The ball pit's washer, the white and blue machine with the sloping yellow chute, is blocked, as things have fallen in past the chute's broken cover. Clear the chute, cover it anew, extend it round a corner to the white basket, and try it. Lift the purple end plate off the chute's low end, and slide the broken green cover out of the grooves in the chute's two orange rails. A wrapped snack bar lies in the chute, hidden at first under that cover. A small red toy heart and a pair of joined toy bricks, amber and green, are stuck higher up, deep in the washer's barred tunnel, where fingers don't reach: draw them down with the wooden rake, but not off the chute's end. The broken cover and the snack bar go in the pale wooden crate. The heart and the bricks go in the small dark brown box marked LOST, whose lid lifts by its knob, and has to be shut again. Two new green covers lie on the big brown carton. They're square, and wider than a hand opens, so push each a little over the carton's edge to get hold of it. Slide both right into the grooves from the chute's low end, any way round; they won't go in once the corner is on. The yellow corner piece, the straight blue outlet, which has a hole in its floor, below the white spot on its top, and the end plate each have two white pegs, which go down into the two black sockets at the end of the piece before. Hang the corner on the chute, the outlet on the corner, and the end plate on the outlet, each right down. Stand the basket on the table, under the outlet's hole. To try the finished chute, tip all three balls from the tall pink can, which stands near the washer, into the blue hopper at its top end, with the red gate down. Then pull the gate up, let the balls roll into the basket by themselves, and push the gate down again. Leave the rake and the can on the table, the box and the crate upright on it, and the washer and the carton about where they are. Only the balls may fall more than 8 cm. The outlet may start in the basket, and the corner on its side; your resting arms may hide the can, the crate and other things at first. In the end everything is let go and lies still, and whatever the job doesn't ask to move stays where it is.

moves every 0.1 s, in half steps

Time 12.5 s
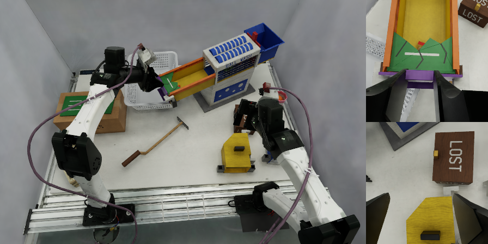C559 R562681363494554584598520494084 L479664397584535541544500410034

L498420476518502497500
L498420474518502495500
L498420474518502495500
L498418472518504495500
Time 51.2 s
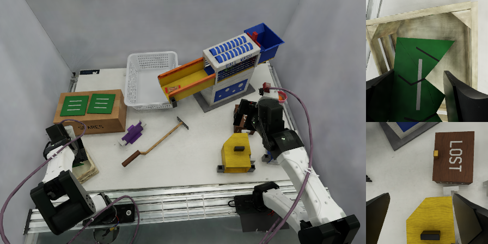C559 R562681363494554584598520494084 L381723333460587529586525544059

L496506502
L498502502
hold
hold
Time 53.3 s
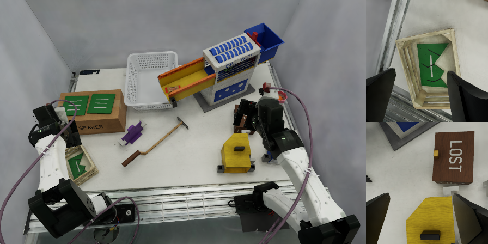C559 R562681363494554584598520494084 L381698344462583540590523537066

L559454586511536489481
L553464580511532489486
L541470557508522493500
L540464561512524493500
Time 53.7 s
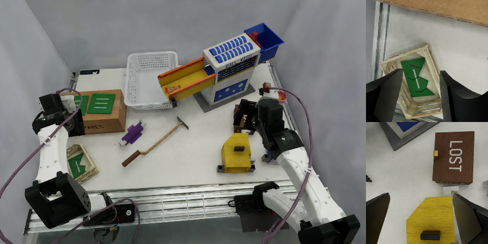C559 R562681363494554584598520494084 L388695355472583549595518524050

L546462565514524493500
L553456580518530493500
L544462567516524495500
L546460569518524495500
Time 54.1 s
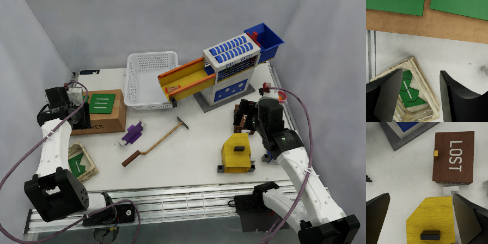C559 R562681363494554584598520494084 L395693363481581555598514513050

L550456571520526495500
L559450584522530495500
L550454571520524495500
L554454570520526495500
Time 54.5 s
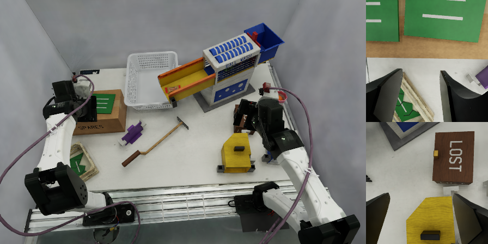C559 R562681363494554584598520494084 L402690372490578562599511502050

L558452568520526493500
L567448576522530493500
L558452566520524493500
L562452562520526493500
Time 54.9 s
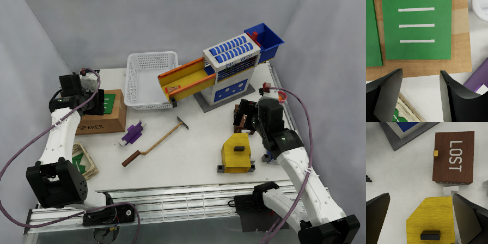C559 R562681363494554584598520494084 L411687380500575567599508491050

L566452560520526493500
L576446567522530493500
L564452558520526493500
L569450554520528493500
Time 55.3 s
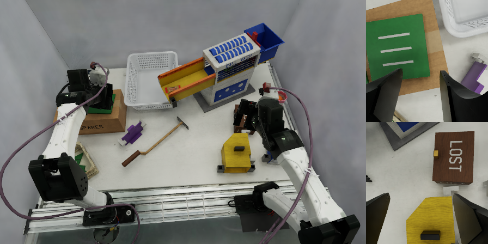C559 R562681363494554584598520494084 L420685386510571570598507479050

L573450553521528491500
L585444557523530491500
L571448549520526493500
L577450545519528491500
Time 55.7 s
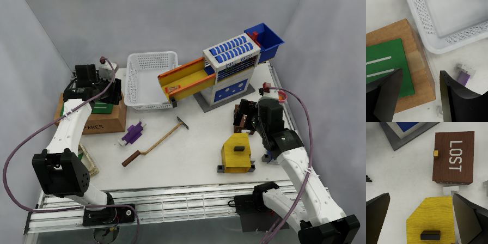C559 R562681363494554584598520494084 L430682392521566572595505468050

L577448543521528491500
L589444548521530491500
L574450539519526491500
L582448535519528491500
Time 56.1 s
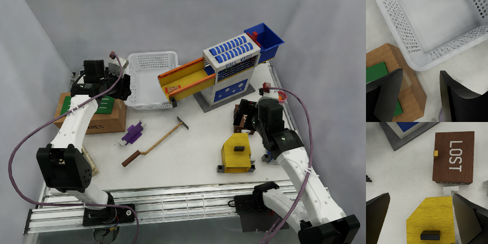C559 R562681363494554584598520494084 L440679397531562572590504457050

L582448531521528491500
L592444534523532489500
L578448529519526491500
L585448525519528489500
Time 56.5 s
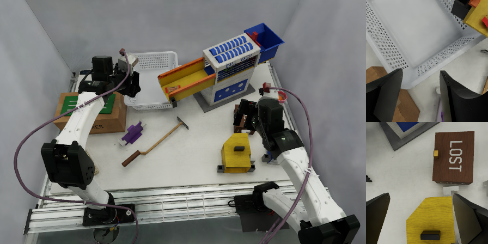C559 R562681363494554584598520494084 L451676400542557571585504447050

L587446524519528489500
L599444522521532489500
L581448519519526491500
L587452514519530489500
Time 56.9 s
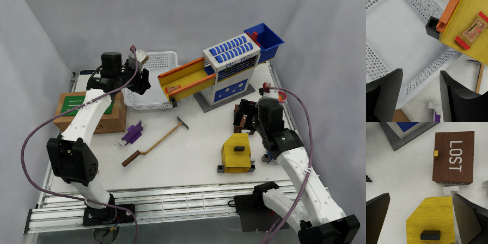C559 R562681363494554584598520494084 L462673402552552568578504437050

L587452512519530489500
L591450512521530487500
L579452511519526489500
L576456505517526489500
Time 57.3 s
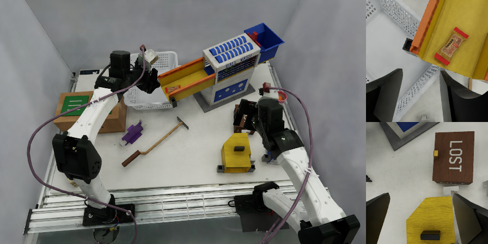C559 R562681363494554584598520494084 L473672403561547563570504429050

L564456506517522491500
L560458506517520491500
L554462505514518493500
L546464503512516493500
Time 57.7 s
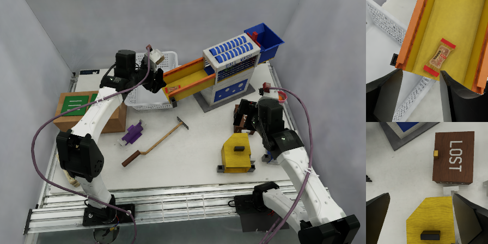C559 R562681363494554584598520494084 L479671403566544560565505424050

L542464503512514493500
L536468502512512493500
L532472502512512493500
L532478502510512493500
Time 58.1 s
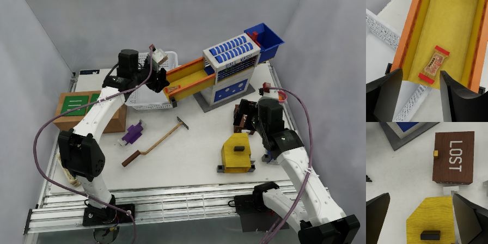C559 R562681363494554584598520494084 L482669403569541559562507422050

L532488500508512495500
L528492500506510496500
L524496498504508496500
L518496497502506496500
